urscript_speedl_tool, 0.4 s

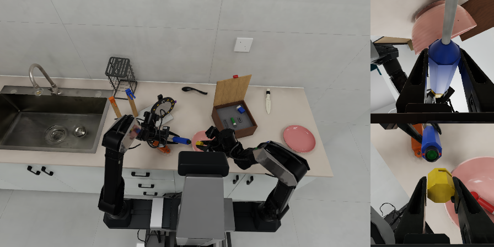R 86 887 438, -72 53 45, 62 22 75, 26. L -31 953 500, 84 54 7, 20 -43 88, 29. Camera 1051, 1 85 53, 100 -2 0

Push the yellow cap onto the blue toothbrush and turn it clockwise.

speedl(in_tool([0.003, -0.014, 0.025, 0.04, 0.02, 0.00]), a=5) # right
rq_move(255) # right
speedl(in_tool([0.000, 0.000, 0.000, 0.00, 0.00, 0.00]), a=5) # left
rq_move(255) # left
